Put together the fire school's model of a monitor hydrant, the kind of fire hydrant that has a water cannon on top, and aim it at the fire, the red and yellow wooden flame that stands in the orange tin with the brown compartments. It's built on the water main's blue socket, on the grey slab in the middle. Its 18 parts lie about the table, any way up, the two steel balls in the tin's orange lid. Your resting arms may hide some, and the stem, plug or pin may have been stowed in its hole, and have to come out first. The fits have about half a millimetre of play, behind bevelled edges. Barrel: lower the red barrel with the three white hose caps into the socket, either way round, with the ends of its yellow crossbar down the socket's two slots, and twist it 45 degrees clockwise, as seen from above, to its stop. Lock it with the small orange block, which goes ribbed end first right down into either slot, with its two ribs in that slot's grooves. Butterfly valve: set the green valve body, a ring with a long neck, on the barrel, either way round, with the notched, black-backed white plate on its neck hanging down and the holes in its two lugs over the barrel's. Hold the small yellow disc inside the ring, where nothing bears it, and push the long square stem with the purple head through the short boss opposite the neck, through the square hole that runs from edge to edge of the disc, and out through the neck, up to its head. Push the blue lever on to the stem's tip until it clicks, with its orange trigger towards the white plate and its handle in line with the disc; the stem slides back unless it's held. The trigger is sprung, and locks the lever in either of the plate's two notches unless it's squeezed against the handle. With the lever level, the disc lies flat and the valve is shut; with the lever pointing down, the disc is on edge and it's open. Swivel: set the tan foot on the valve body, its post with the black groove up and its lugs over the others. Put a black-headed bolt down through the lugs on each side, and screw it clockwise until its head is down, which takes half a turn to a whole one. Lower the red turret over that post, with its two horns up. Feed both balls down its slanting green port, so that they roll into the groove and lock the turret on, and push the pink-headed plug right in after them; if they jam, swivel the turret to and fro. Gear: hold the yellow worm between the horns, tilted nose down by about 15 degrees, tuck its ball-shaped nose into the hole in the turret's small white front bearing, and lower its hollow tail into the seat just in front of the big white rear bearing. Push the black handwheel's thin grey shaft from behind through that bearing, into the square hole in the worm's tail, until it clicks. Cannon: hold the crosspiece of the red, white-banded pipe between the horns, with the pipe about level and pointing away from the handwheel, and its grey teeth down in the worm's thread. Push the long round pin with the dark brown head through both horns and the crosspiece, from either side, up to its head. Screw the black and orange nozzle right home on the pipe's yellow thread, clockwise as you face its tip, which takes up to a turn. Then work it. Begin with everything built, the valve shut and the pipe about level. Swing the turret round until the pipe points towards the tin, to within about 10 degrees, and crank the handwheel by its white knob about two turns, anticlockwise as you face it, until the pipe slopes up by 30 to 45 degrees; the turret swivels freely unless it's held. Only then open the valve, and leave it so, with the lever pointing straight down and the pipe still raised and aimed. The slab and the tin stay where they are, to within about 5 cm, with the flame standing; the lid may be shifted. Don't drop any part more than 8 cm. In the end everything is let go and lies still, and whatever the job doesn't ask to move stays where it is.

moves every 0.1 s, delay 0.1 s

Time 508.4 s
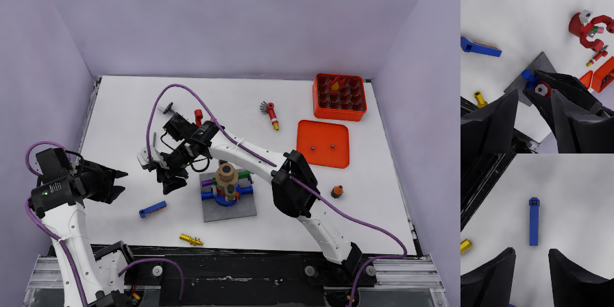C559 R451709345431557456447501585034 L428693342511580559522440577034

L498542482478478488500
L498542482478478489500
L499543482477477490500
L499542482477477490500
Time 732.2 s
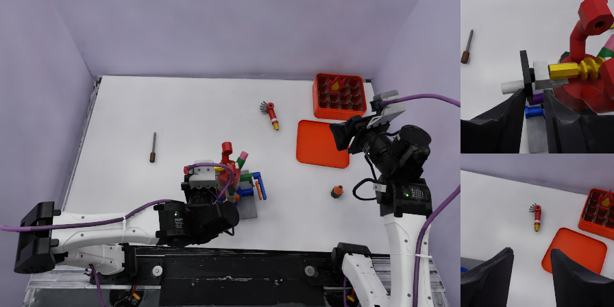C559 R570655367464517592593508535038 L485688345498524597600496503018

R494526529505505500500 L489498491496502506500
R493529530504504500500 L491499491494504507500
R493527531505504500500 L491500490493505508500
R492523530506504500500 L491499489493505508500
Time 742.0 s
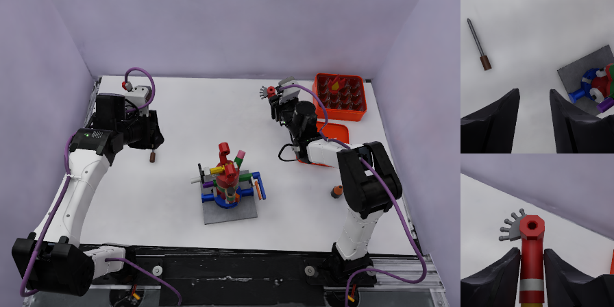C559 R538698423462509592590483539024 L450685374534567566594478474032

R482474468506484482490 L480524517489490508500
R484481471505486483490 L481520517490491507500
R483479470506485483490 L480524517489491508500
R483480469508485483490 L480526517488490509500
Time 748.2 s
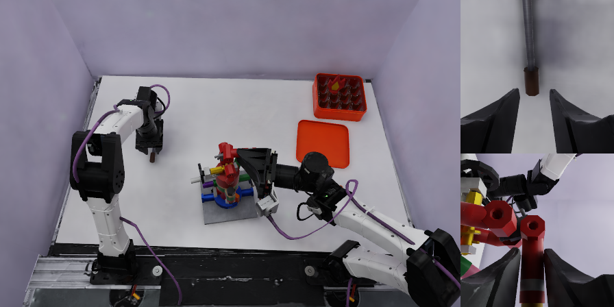C559 R506672350401503516497400502024 L434734390493597523600505506032

L496520490496500502500
L496523487495500502500
L496524486494501502500
L496520488494501502500
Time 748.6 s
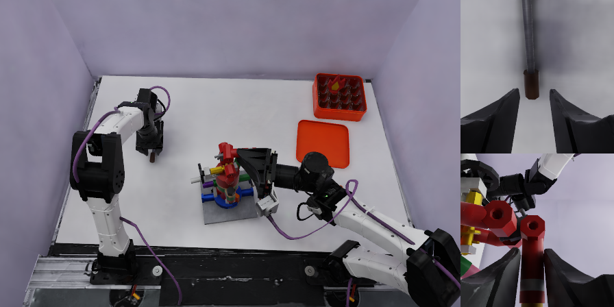C559 R506672350401503516497400502024 L434735390493597523600506506032

L497518490495501502500
L497517490495500501500
L497517490495500501500
L497517489494500502500
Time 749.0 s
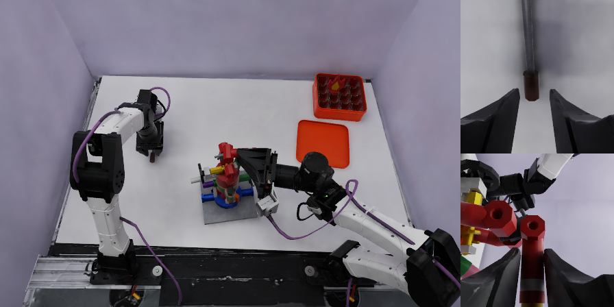C559 R506672350401503516497400502024 L434736390493597524600506506032

L497517488494501502500
L497516489494501502500
L497511492496500501500
L499504497
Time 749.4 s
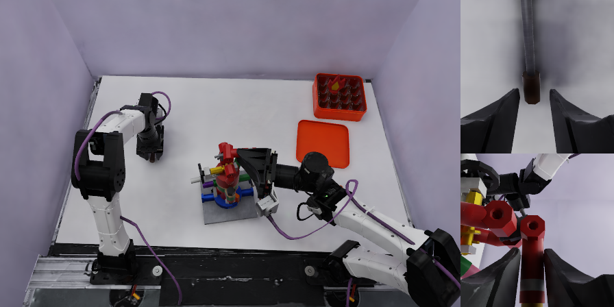C559 R506672350401503516497400502024 L434740388492598519600507506032

hold
L500498501
L500498501
L500498501
hold
L500498501
L500498501
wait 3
L500497501
L500497501
L500497501
L500497501
L500497501
L500497501
L500497501
L500497501
L500497501
L500497501
L501497501
L501497501
L500497502
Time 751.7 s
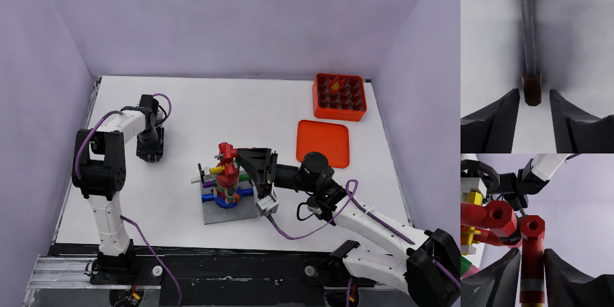C559 R506672350401503516497400502024 L434741387492598518600507506032

L500497502
L500498501
hold
L500500500500501500468
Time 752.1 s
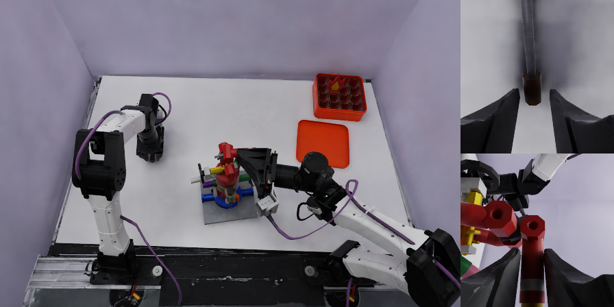C559 R506672350401503516497400502024 L434740387492598519600507506032

L500500500500500500468
L500500499500500500480
L500500500500500500484
L500500500500500500484
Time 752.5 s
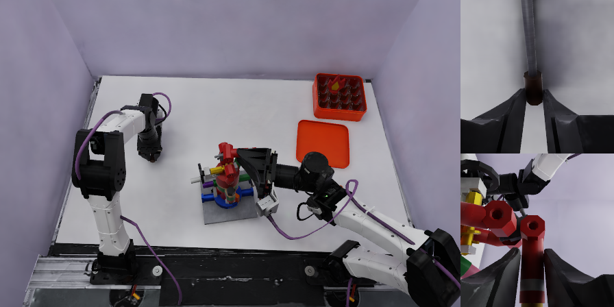C559 R506672350401503516497400502024 L434740387492598519600507506017

L500500500500500500484
L500492499
L500483499
L500469499
L501459501
L500468501
L500482498
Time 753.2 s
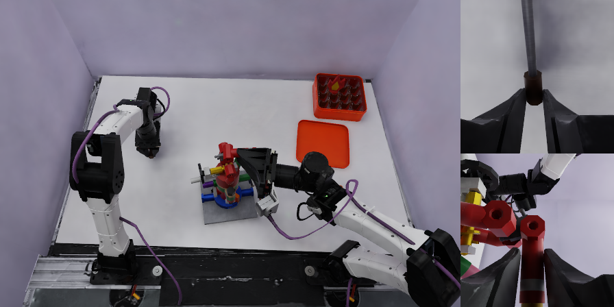C559 R506672350401503516497400502024 L434731388492598520600507506017

L500497494
L500504494496500500490
L500504497
L500504499
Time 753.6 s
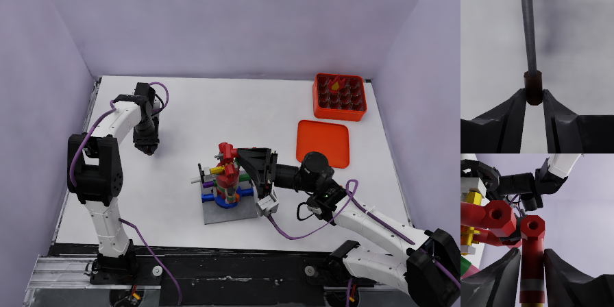C559 R506672350401503516497400502024 L434728388492598520600507506017

L500504500
L500504501
L500504501
L500504501
L500504501
L500504501
L500504501
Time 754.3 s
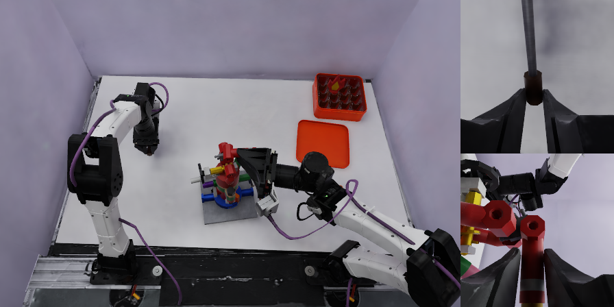C559 R506672350401503516497400502024 L434728387492598519600507506017

L500503500
hold
hold
hold
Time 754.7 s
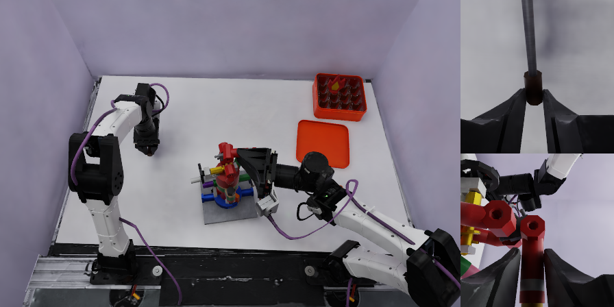C559 R506672350401503516497400502024 L434729387492598518600507506017

R499498496500498500490 L502487497
R497496492501495500490 L504473495
R498497493501493499490 L509462487
R498499494501491498490 L514454480
R498503496500490497490 L516453474
R498507497499490496490 L522453469
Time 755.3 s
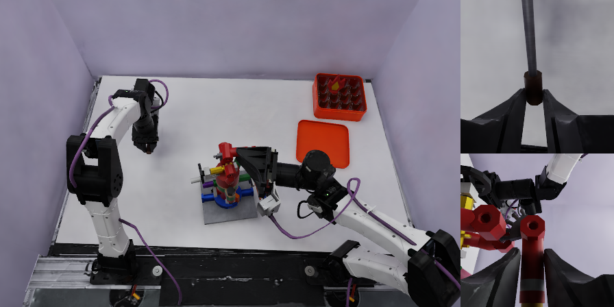C559 R506669349401501513499400500024 L434723386492598517600507506017

R497512497499489495490 L524455467
R497514497498489495490 L523459464501498500490
R498513499498491495490 L523462462503497500490
R499512502498492496490 L523463462505496499490
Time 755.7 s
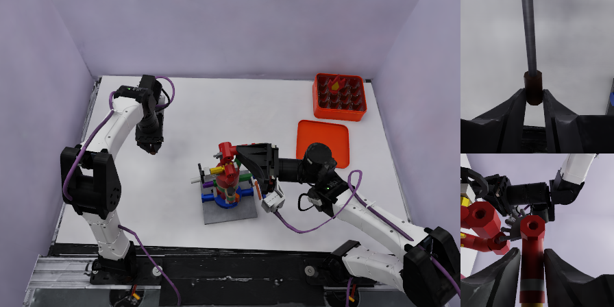C559 R506667350400502505498400498024 L442711378493598519600506503017

R499511503498493496490 L523466461506496499490
R499512502498495496490 L523472458505495498490
R498512500498496497490 L523477456505495498490
R498512498498496497490 L522480457505494498490
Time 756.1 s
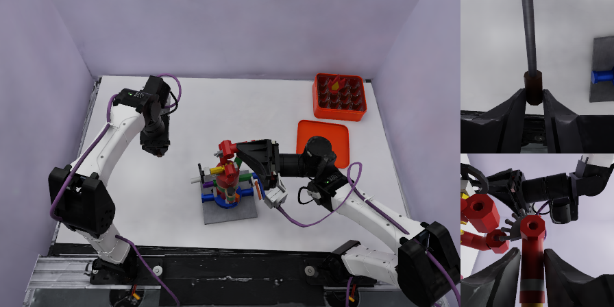C559 R506667351400503501497400497024 L450700369496596527600503504017

R498512498498497497490 L523481458506494497490
R499512499498498497490 L523481459507493495490
R499511500498498497490 L522483460507493494490
R499511500497499497490 L522485460507493493490
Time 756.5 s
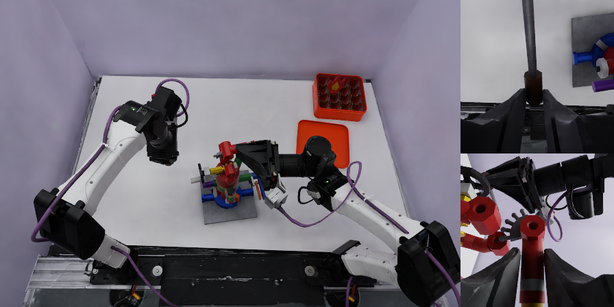C559 R506668350400503499497400497024 L459693359500594533600498505017

R499509500497499498490 L523486460507492492490
R500505500 L523488462507492491490
R500502499 L523489462506492489490
L523490463506492488490
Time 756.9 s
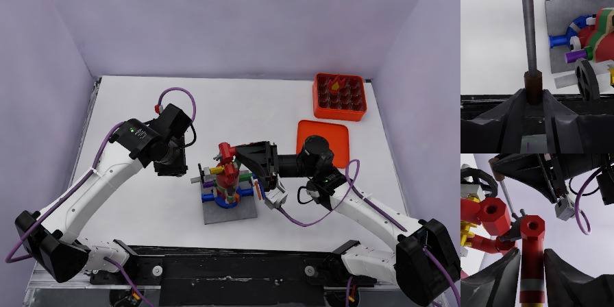C559 R506670351400505498495400499024 L469687347508591541599489506017

L523491465506492487490
L524491465505492485490
L525492467504492483490
L525492472504492483490
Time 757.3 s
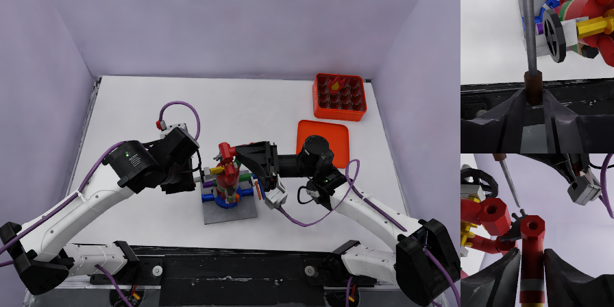C559 R506670351400505498495400499024 L476684336518588545597478506017

L528492473503492481490
L530492473502492480490
L529493476502492481490
L530493476500493479490
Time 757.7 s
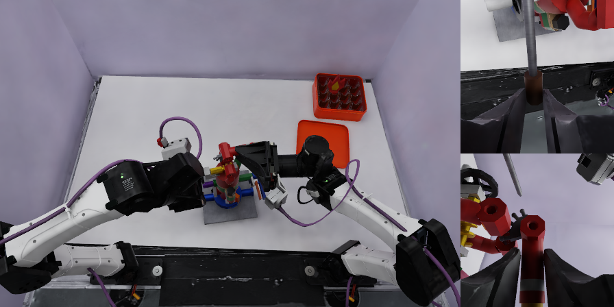C559 R506670351400505498495400499024 L484682326530583546593463506017

L532493477499493478490
L529494480498493480490
L532493478497494479490
L535493478495494478490
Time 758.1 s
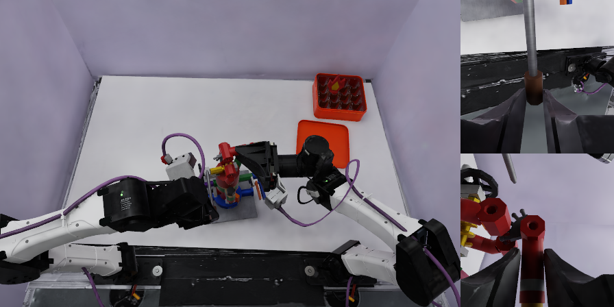C559 R506670351400505498495400499024 L494680315545577545584447508017

L531495481495495480490
L532493483496495482490
L531492487497495485490
L529493489498496487490
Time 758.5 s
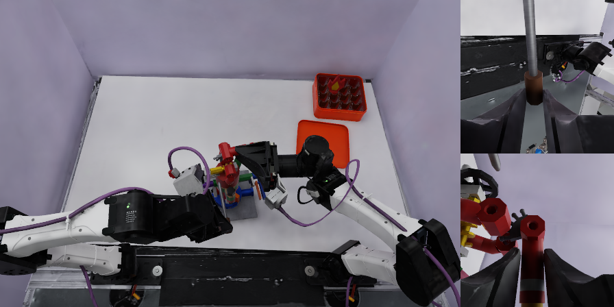C559 R506670351400505498495400499024 L502680308555572541575435512017

L526499495499496492490
L522503501500495495490
L516503504501496497490
L511501507501497497490
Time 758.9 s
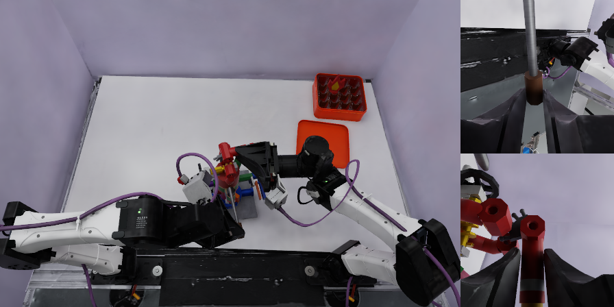C559 R506670350400505498495400500024 L509680306558570541572432515017

L506497509501498496490
L504496512501498496490
L503497512501498496490
L503499510501500497490
